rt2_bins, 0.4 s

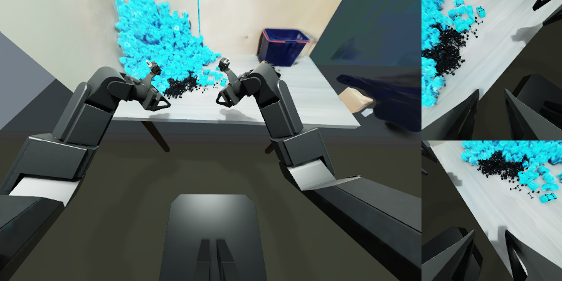R 606 -23 121, 39 54 -74, 80 -59 0, 53. L 580 205 120, 41 -50 -76, -77 -64 0, 44. Base. Camera 217 24 453, 49 0 -87, 1 -100 1

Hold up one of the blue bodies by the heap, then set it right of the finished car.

0 128 128 128 128 128 128 122 128 128 128 128 128 128 144 144 129 128
